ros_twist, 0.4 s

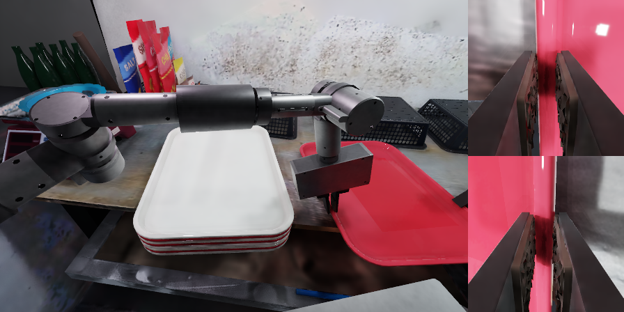R 312 -645 41, 6 49 -87, -12 -86 -49, 8. L 358 -304 41, -4 -30 -95, -13 -94 30, 9. Base. Head -11 37. Camera 80 -11 448, 78 -14 -61, -17 -99 0

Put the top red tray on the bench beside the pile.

right_twist: {linear: {x: -0.001, y: -0.002, z: -0.011}, angular: {x: 0.00, y: 0.00, z: 0.01}}
right_gripper: {position: 0.000}
left_twist: {linear: {x: -0.002, y: -0.002, z: -0.012}, angular: {x: -0.01, y: 0.00, z: 0.01}}
left_gripper: {position: 0.000}
cmd_vel: {linear: {x: 0.000, y: 0.000}, angular: {z: 0.000}}
head: {pan: 0.00, tilt: 0.00}
